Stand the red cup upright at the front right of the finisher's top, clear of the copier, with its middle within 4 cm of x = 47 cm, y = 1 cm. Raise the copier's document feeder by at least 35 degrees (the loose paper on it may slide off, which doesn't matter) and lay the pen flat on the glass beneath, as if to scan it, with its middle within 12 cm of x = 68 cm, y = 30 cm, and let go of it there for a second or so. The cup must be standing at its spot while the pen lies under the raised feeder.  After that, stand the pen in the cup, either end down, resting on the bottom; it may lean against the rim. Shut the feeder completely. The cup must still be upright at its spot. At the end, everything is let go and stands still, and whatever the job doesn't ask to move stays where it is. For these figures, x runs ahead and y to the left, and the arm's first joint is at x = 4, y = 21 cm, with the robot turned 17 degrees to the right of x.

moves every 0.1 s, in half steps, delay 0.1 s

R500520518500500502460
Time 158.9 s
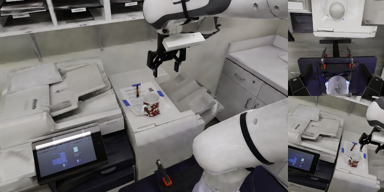C539 R518608410501600498591500540088e571525305

R500540535499500504460
R498580569498502508460
R500612595495502511466
R500634613495502513476
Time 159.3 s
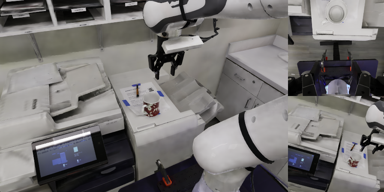C539 R518615417498600499592502539055e568523312

R500642621493502513486
R499644625493502513500
R498640629493502513500
R496628620495500511500
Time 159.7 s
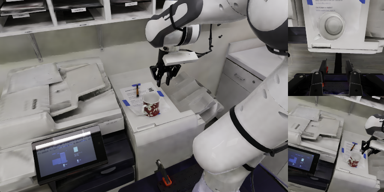C539 R518634430492600497592508537040e561521329

R497618610496500509500
R496594579497498505500
R495574554
R496542534
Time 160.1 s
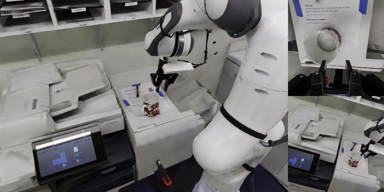C539 R518653443489599494592513536040e551523349

R499516522
R498500516
R499492514
R499492512
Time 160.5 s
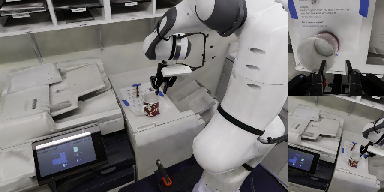C539 R517656445489599494592513536040e549524354

R500494510
R500496508
R503498505
hold
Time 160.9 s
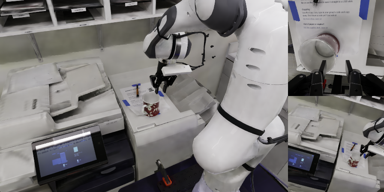C539 R517655446488599494592514537040e549524354

hold
hold
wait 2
R494528499
R491556496
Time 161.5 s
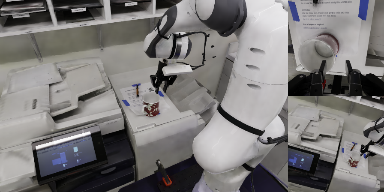C539 R517655446487599495592514537040e549525354

R489568495
R489570493
R487554493
R489536495
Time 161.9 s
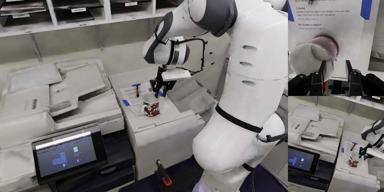C539 R517664446487599494592514537040e547526358

R489518495
R491506496
R491502496
R491500496
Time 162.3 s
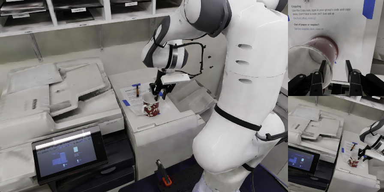C539 R517667446488599494592514537040e545528361

R491500494
R495500495
R497500495
R501500496
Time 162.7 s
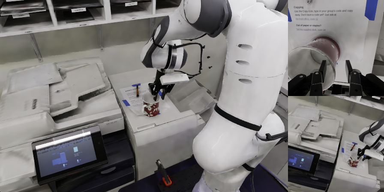C539 R515667446488599494592514538040e545528361

hold
hold
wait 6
R500498498500502500460
R500500498500502500460
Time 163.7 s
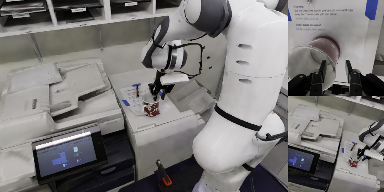C539 R516667446488599494592514538039e545528361

R500502498500502500464
R500502500500502500474
R500502500500502500483
R500502500500500500493
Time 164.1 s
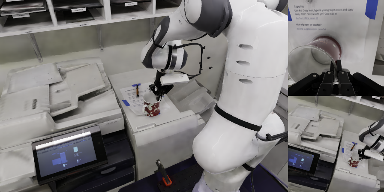C539 R516667445487599495592514537007e545527360

R500502500500500500494
R500502500500500500494
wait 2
R512464501
R526428502
R555434503
R576448501
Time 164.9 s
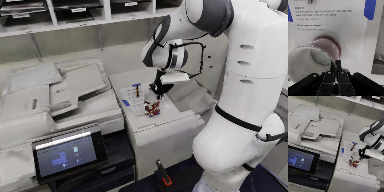C539 R516664446487599495592514537007e546527359

R584472499
R579492496
R559498495497494497494
R538508495499492498494
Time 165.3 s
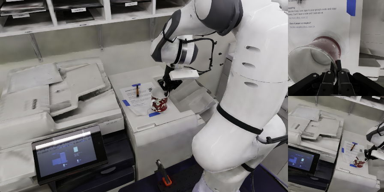C539 R528661446486599496593514534007e550525356

R521512497499492498494
R515516499499492498494
R513518505500492498494
R512520511500492498494
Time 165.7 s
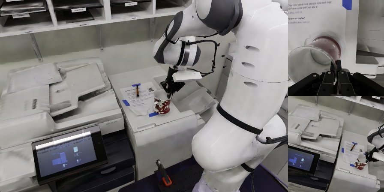C539 R529663445487599495593514534007e550525357

R511518513502492500494
R509518512502492500494
R507518512502494500494
R505516512
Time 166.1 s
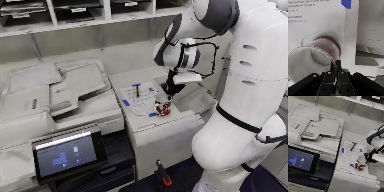C539 R530666445487599495593514535007e550526358

R505510512
R504504511500494502494
R504502511500494502494
R504502511500494502494
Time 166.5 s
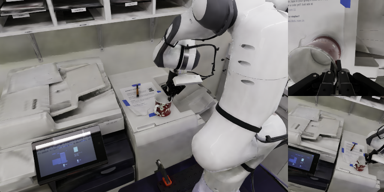C539 R530667445488599495593513535007e549526359

R502502511
R502502511
R500502508
R499502506
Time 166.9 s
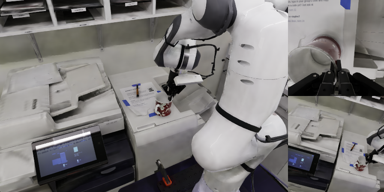C539 R531667446487599495592514537007e549526359

hold
hold
R499502496
R499502496
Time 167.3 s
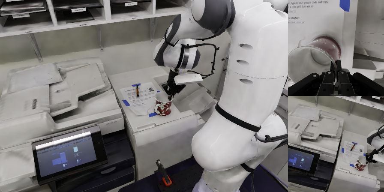C539 R531667447487599495592514537007e549527360

R499502496
R499502496
R499502496
R499502496
R499502496
R499502496
R499502496
R499502496
R499502496
R499502496
R499502496
R499502496
R499502496
R499500496500500500534
R499500496500500500534
R500500498500500500532
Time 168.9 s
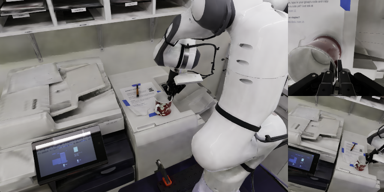C539 R531667446487599494592515537014e549527360

R503494505502500499522
R504490509504502499512
R504490509
R504490509
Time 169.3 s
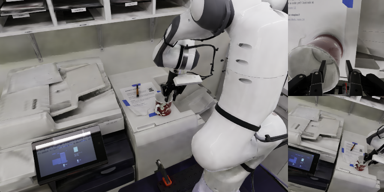C539 R530668445487599493592515537041e549527361

R504490509
R505490505
R503494503
R504496501
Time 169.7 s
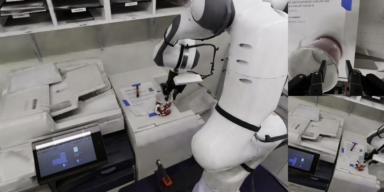C539 R530667446487599494592514537041e549527360

hold
R503502497
R501502496
R501502496
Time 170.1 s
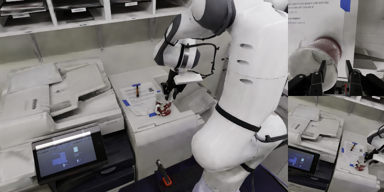C539 R531667447487599495592514537041e549527360

R501502496
hold
hold
hold
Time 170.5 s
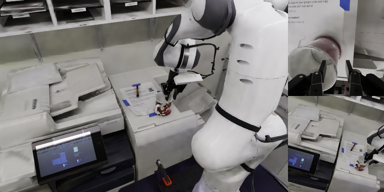C539 R531667446487599495592514537041e550526359

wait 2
R503454503
R509410504
R475388492507500497500
R440382477512500495500
R412418463516502493500
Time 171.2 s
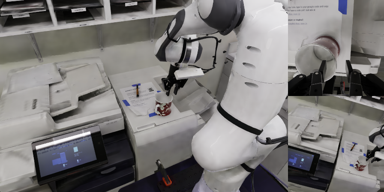C539 R531657448489599498592511537041e552524354

R401458450514502491500
R403490450514502491500
R430506465512502493500
R433508472514502493500
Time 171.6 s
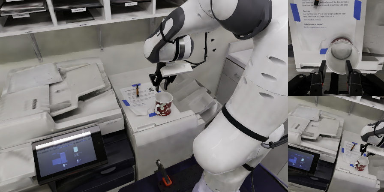C539 R514649441494600507593503537041e553521343

R432506474514502493500
R421504471516502492500
R432502474512502495500
R428502473514502495500
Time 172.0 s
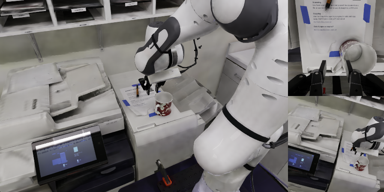C539 R505650438498599514593497536041e552521342

R428502475514502495500
R420504473516502493500
R431504478512502495500
R427508477513502497500
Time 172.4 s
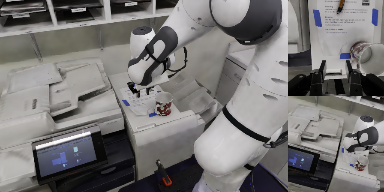C539 R492650432501597524593490535041e550521340

R425510480513504497500
R415514478515504497500
R426516482511502498500
R421516485513502499500
